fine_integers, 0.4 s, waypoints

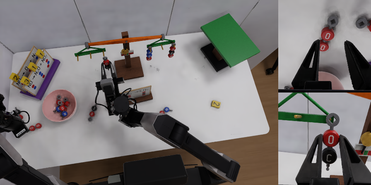R 458 89 216, 98 5 21, 4 -100 6, 23. L 297 483 53, 0 0 -100, 85 53 0, 40. Camera 84 16 944, 32 -5 -95, -15 -99 0
45756,8894,21571,19630,1114,24400,2318,29695,48331,5332,-15206,-27446,-24,3959

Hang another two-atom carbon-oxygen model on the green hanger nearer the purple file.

46187,9127,21028,19606,1098,24525,0,29694,48333,5322,-15213,-27433,-4,4014
